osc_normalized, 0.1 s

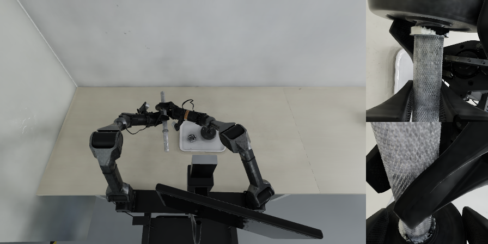R 450 142 153, 38 92 -11, -13 17 98, 77. L 393 128 137, 35 -77 -53, 0 -56 83, 24. Camera -160 38 1046, 51 0 -86, 0 -100 1

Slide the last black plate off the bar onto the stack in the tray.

[0.022, 0.012, 0.021, 0.007, -0.005, 0.011, -0.52, -0.088, 0.003, 0.000, 0.109, -0.008, 0.024, 1.00]
